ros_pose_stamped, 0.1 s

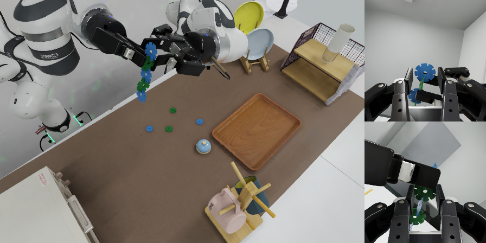R 563 -203 638, 100 6 6, 0 -70 71, 32. L 568 -185 656, 6 -89 45, -98 4 21, 43. Camera 877 -376 957, -42 36 -83, 65 76 -1
right_pose: {position: {x: 0.5633, y: -0.2026, z: 0.6376}, orientation: {x: 0.624, y: 0.282, z: 0.680, w: 0.262}}
right_gripper: {position: 0.0322}
left_pose: {position: {x: 0.5676, y: -0.1846, z: 0.6557}, orientation: {x: 0.421, y: -0.308, z: 0.550, w: 0.652}}
left_gripper: {position: 0.0426}

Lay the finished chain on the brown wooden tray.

right_pose: {position: {x: 0.5630, y: -0.2026, z: 0.6367}, orientation: {x: 0.625, y: 0.282, z: 0.679, w: 0.262}}
right_gripper: {position: 0.0000}
left_pose: {position: {x: 0.5677, y: -0.1846, z: 0.6557}, orientation: {x: 0.422, y: -0.308, z: 0.549, w: 0.652}}
left_gripper: {position: 0.0022}
